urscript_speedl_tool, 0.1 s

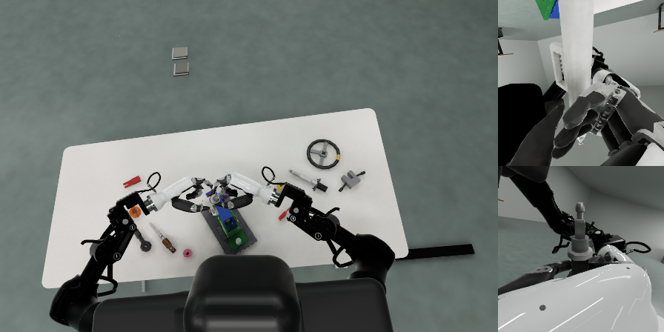R -116 914 313, -86 -12 -49, -43 -34 84, 17, tips -37 126 219, -31 160 204, -40 120 159, -60 125 150, -80 130 142. L -128 947 325, 95 4 -30, 30 -16 94, 48, tips 36 113 225, 30 176 207, 41 123 159, 61 128 151, 82 135 145. Camera 1224, -1 91 41, 100 2 0

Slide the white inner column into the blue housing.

speedl(in_tool([0.000, 0.000, 0.000, 0.00, 0.00, 0.00]), a=5) # right
rq_move(255) # right
set_thumb([0.000, 0.000, 0.000]) # right
set_index([0.000, 0.000, 0.000]) # right
set_middle([0.000, 0.000, 0.000]) # right
set_ring([0.000, 0.000, 0.000]) # right
set_little([0.000, 0.000, 0.000]) # right
speedl(in_tool([-0.003, 0.001, 0.015, 0.00, 0.00, 0.00]), a=5) # left
rq_move(108) # left
set_thumb([0.000, 0.000, 0.000]) # left
set_index([0.000, 0.000, 0.000]) # left
set_middle([0.000, 0.000, 0.000]) # left
set_ring([0.000, 0.000, 0.000]) # left
set_little([0.000, 0.000, 0.000]) # left
